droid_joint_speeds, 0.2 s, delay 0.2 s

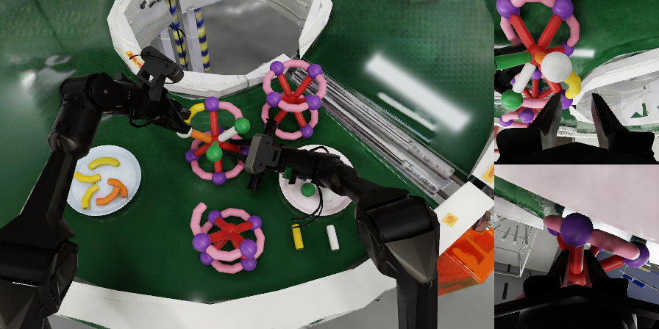R joints 14 132 -76 -67 -49 18, 485 -6 49, 46 83 -33, -87 34 -36, 17. L joints -16 123 -120 -22 62 36, 516 93 173, 43 -43 -79, 69 72 -1, 33. Camera 52 -24 838, 44 -2 -90, -6 -100 -1

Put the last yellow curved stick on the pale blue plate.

[0.00, 0.00, 0.00, 0.00, 0.00, 0.00, 1.00, -0.01, 0.03, 0.05, -0.01, 0.10, 0.00, 0.61]
